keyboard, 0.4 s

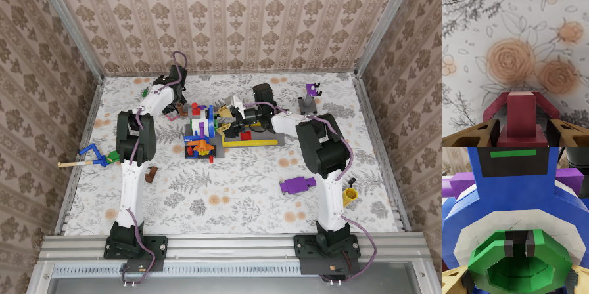R -31 828 564, -97 23 -4, -4 3 100, 62. L -241 919 713, -29 87 40, 82 0 58, 33. Camera 948, -3 87 49, 100 3 0

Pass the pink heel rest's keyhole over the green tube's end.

R> x40 L> r1 w1 q1 x33
